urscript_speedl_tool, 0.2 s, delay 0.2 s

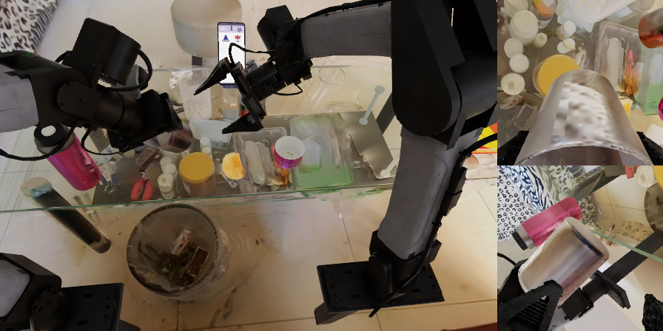R -55 425 418, -85 47 -23, 52 78 -35, 94. L -151 434 372, 30 84 46, 89 -41 17, 70. Camera 572, 3 83 56, 100 -3 0

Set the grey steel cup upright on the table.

speedl(in_tool([0.045, 0.003, 0.010, -0.10, 0.49, -0.54]), a=5) # right
rq_move(0) # right
speedl(in_tool([0.065, -0.055, 0.036, 0.50, -0.48, 0.02]), a=5) # left
rq_move(177) # left
